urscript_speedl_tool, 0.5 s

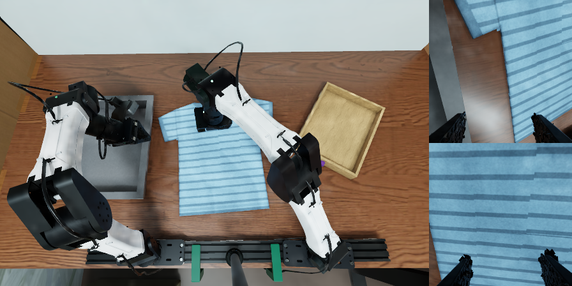R -31 687 306, -11 99 2, 98 10 17, 43. L -236 655 258, 48 87 9, 87 -48 -9, 44. Camera 799, -3 94 35, 100 3 0

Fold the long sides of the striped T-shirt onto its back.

speedl(in_tool([-0.025, -0.128, 0.055, 0.08, 0.04, 0.07]), a=5) # right
rq_move(128) # right
speedl(in_tool([-0.103, 0.000, -0.039, 0.36, -0.16, 0.20]), a=5) # left
rq_move(127) # left
